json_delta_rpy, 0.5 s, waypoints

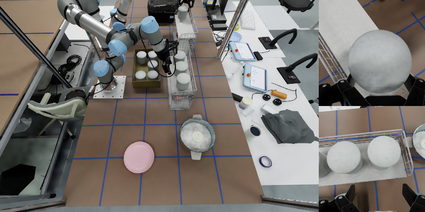R 498 -484 337, 37 -3 -93, -8 -100 0, 87. L 669 326 272, -20 -31 -93, -85 53 0, 84. Camera 427 -1134 1008, 0 49 -87, 100 -1 -1

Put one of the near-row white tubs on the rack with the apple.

{"right": {"position": {"x": -0.1, "y": 0.2, "z": 0.0}, "grip": 1.00}, "left": {"position": {"x": 13.5, "y": 23.7, "z": -2.3}, "rotation": {"roll": -0.5, "pitch": 0.0, "yaw": 2.5}, "grip": 0.50}}
